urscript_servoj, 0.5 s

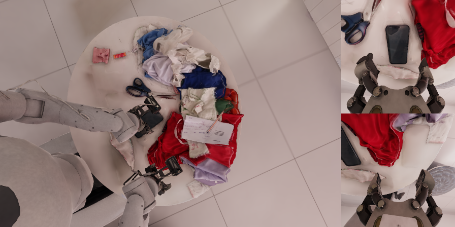R joints -74 -56 42 -115 -68 49 82, 297 -129 120, 25 2 -97, 9 -100 0, 101. L joints 80 -80 -53 -99 83 49 -79, 330 111 90, 25 6 -97, 21 -98 0, 110. Camera 395 -33 1107, 6 12 -99, 90 -43 0
servoj([-1.2840, -0.9837, 0.7259, -2.0095, -1.1950, 0.8534, 1.4332]) # right
rq_move(41) # right
servoj([1.3879, -1.3946, -0.9213, -1.7273, 1.4460, 0.8607, -1.3832]) # left
rq_move(23) # left

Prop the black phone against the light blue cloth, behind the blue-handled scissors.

servoj([-1.2823, -0.9837, 0.7259, -2.0102, -1.1965, 0.8534, 1.4344]) # right
servoj([1.3308, -1.4281, -0.9595, -1.5819, 1.3525, 0.8069, -1.3872]) # left
rq_move(22) # left
